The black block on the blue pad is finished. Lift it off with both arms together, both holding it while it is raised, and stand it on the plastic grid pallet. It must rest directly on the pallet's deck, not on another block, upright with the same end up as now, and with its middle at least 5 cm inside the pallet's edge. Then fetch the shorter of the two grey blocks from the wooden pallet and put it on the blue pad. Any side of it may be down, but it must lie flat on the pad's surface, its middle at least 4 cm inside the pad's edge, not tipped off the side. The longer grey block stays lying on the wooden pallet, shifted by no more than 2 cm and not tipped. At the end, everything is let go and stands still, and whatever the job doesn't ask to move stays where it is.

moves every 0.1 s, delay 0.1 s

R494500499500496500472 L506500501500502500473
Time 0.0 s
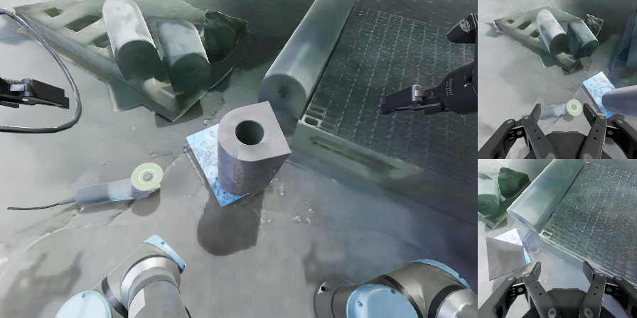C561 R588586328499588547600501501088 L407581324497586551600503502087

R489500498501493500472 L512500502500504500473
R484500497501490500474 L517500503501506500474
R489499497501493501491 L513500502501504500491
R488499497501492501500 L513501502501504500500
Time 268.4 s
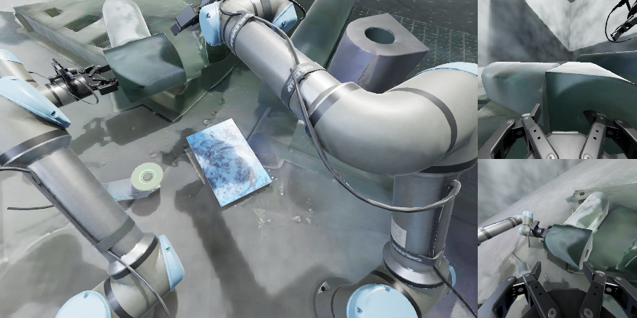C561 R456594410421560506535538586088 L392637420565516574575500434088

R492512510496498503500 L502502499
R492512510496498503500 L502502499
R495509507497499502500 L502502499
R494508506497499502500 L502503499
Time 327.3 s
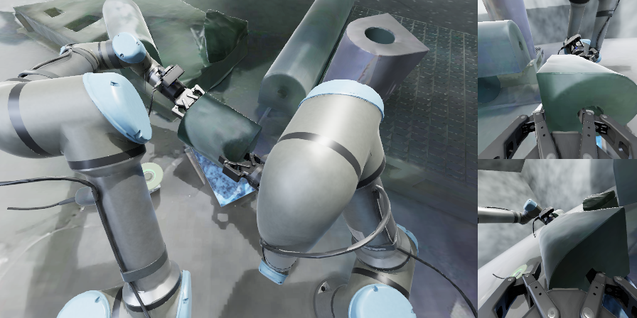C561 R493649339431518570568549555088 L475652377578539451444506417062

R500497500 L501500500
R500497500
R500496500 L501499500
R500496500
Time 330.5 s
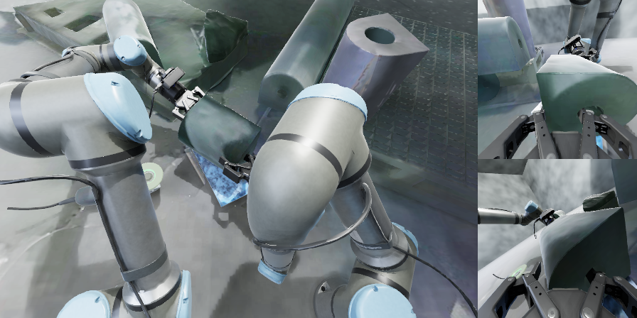C561 R493651339430515570567550555088 L475654377578539451445506417062

R500504499
R500504499
R500504500
R499504500
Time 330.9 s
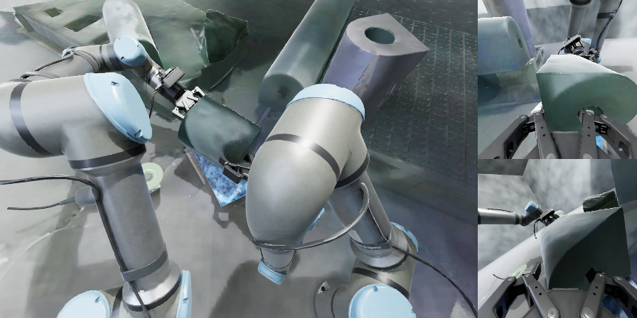C561 R493651339430516570567550555088 L474654377578539451445506417062

R499504500
R500504500
R500503499
R500503499
R500503500 L500501500
R500503500 L500502500
R500503500 L499502500
R500503500 L499503501
R500503500 L499502501
R500503500 L499502501
R500503500 L499502500
L499502500
L499502500
L499502500
L499502500
L499502500
L499502500
L499502500
L499501501500500500521
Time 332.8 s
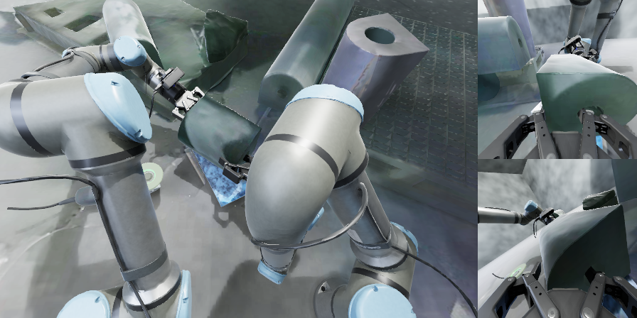C561 R493652339431516570567550555088 L474654377578539451445506417062

L499501501500500500521
L500500501500500500521
L500500501500500500513
R503499496 L496498503
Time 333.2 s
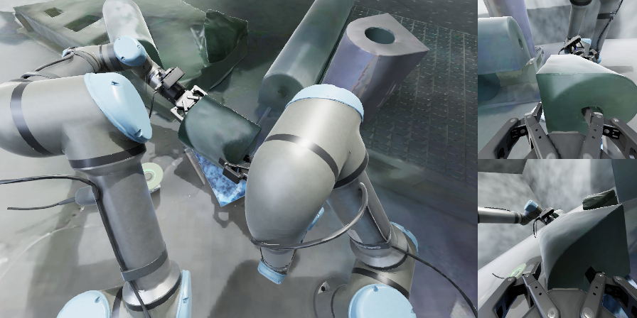C561 R493652339431516570567550555088 L474654377578539451445506417083

R507498493 L491497505
R510497490 L487496507
R511497490 L486496508
R511497489 L486495508
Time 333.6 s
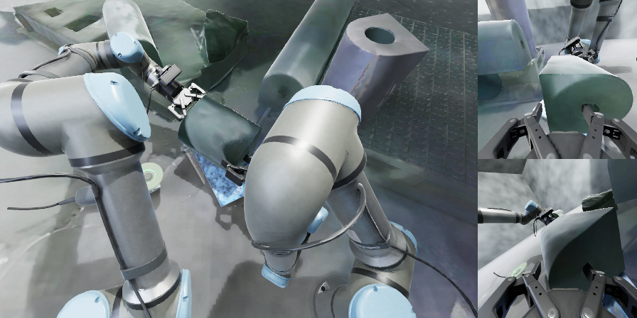C561 R496651336431516570567550555088 L471652379578538451445506417083

R509498491 L488497507
R510490489499501498500 L485488508501500502500
R512481488498501497500 L482480510502500503500
R510467489495500495500 L483467508504500506500
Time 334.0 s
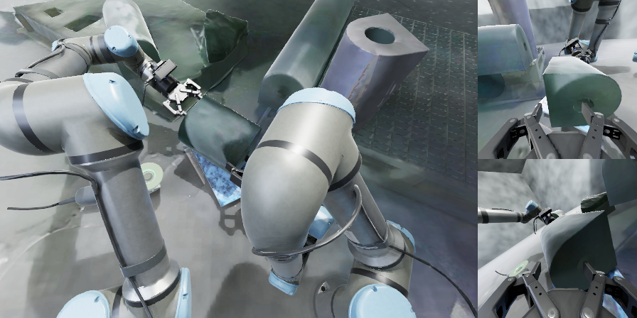C561 R500648332432519571569549554088 L467648382578540451445506417083

R505461495494500494500 L489461505505501508500
R501456498493500493500 L494457502506501510500
R502456498493500493500 L496457503506500510500
R501459498494500494500 L496460502506500509500
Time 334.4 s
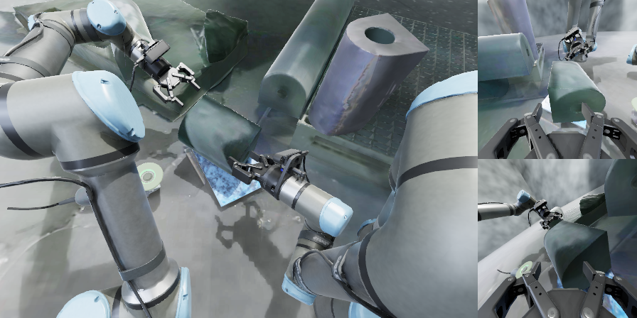C561 R501635331434531568573547549088 L463633384573551454444505417083

R501461499494500494500 L496462502505500508500
R501468499495500495500 L496469502504501507500
R501471499496500496500 L497472501504500506500
R501479499497500498500 L498480501503500505500
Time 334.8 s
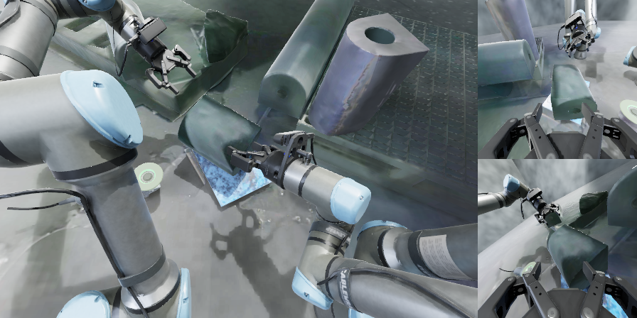C561 R502623330436540566576546546088 L462621384568559457444505418083

R500483500498500498500 L499484501503500504500
R500490499 L499492501
R500494500 L500496501
R500498500
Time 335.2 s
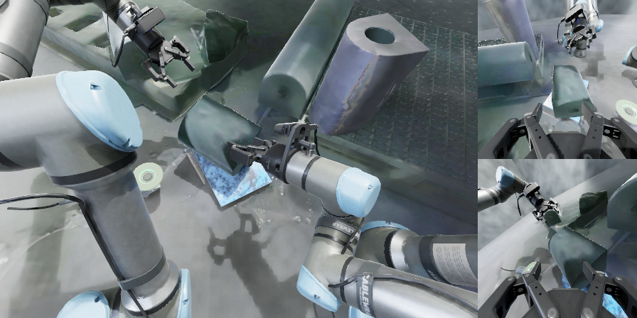C561 R502619330437543565577545545088 L462617384566562459444505418083

hold
hold
hold
hold
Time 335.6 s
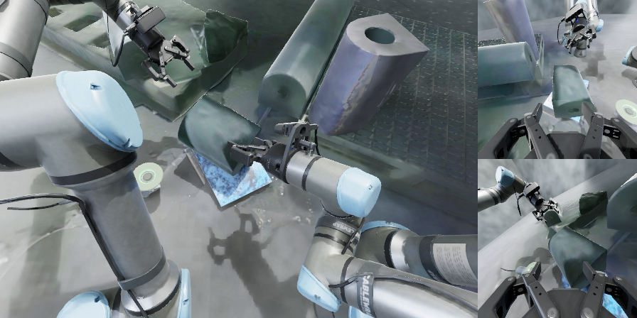C561 R502619330437543565577545545088 L462617385566563459444505418083

hold
hold
hold
hold
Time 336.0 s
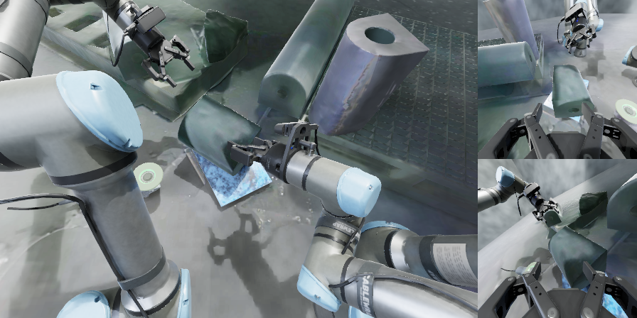C561 R502619330437543565577545545088 L462617385566563459444505418083

hold
hold
hold
hold
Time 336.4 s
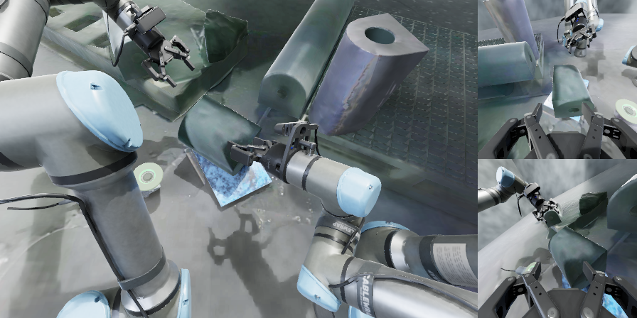C561 R502619330437543565577545545088 L462617385566563459443505418083

done
